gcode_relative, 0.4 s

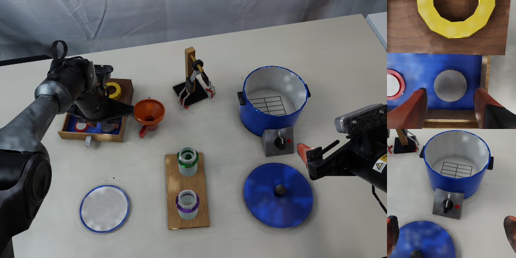R 236 -266 196, 76 11 -65, 14 -99 -1, 99. L 468 151 44, 16 -5 -99, -27 -96 1, 42. Camera -9 39 743, 50 -11 -86, -21 -98 0

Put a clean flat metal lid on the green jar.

T1 G91 G1 X0.0 Y0.0 Z0.0 A0.0 B0.0 C0.0 S99.8
T2 G91 G1 X-0.1 Y0.1 Z-11.1 A0.0 B0.0 C0.0 S42.6
